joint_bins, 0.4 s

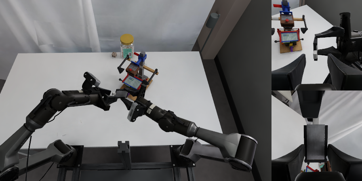R joints 42 63 -36 27 -15 -74, 209 0 306, 61 78 -16, 59 -31 74, 43. L joints -31 60 -64 -25 52 10, 185 58 341, 38 -71 -60, -73 -63 28, 45. Camera -142 -38 951, 50 -1 -87, -1 -100 1

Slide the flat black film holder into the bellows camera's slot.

127 128 129 121 128 134 0 123 132 131 130 119 126 112
